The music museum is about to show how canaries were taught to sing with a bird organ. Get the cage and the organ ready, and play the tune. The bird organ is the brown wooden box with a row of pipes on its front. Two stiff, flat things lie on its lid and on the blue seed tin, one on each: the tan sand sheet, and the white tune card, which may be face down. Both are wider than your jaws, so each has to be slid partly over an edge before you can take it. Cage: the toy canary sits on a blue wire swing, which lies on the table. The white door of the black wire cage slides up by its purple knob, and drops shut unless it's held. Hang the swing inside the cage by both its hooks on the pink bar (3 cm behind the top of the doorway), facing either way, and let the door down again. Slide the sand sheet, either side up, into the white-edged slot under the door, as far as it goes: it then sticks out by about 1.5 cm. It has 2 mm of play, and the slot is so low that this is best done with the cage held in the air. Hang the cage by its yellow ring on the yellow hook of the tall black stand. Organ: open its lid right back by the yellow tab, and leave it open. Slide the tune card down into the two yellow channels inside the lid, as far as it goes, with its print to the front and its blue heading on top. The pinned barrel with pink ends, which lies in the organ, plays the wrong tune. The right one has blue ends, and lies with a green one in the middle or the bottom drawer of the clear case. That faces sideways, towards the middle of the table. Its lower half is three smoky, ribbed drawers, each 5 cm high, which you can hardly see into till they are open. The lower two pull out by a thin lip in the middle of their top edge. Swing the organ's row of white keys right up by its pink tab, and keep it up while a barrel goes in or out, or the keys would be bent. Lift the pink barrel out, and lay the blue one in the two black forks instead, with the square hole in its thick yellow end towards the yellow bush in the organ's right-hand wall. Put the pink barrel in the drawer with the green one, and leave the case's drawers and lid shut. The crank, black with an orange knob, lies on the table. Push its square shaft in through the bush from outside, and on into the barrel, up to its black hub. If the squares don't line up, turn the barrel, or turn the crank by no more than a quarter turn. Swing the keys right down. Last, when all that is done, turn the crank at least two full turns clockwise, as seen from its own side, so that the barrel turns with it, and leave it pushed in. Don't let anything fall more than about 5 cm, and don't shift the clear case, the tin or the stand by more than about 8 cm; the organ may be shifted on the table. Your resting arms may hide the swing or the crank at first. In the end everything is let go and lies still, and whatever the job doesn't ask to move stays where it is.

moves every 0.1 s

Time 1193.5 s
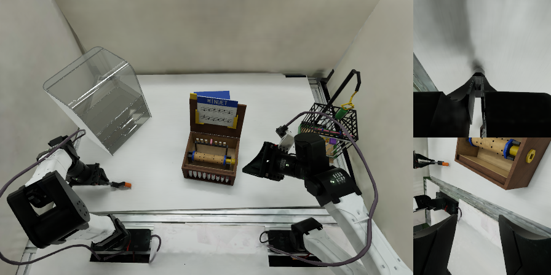C560 R533667320433558547570570513056 L402709324498600501500499600008

L503506492496501498493
L505506489495500498493
L506506487494500497493
L506489488495500497493
L506472488495500497493
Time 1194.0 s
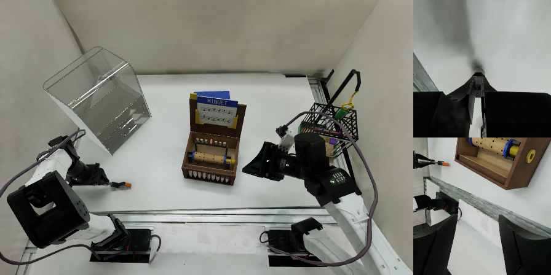C560 R533667320433558547570570513056 L403709323499600499500501600008

L515460491498501496493
L520449501505501498493
L530454503510504499493
L542465499511506498493
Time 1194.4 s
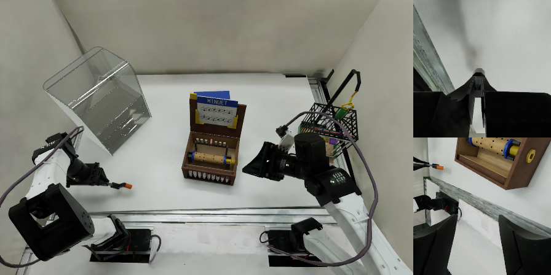C560 R533667320433558547570570513056 L407699321499600501505499600008

L547476495510506496493
L549483491510505495493
L549483490510505495493
L543483494510504496493
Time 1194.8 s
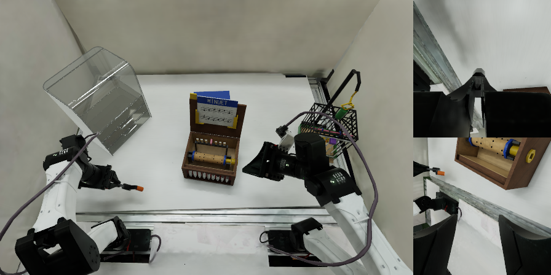C560 R533667320433558547570570513056 L420695318500599511515489598008

L543480496512504498493
L544480496512504500493
L535484496510502500493
L534482499512501500493
